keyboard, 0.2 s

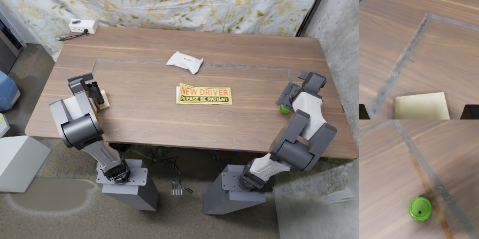R 481 769 463, 35 78 52, 83 0 -56, 66. L -386 829 544, -24 59 77, 95 -4 32, 36. Camera 850, 1 88 47, 100 -1 0

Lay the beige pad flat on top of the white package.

L> a26 s21 q2
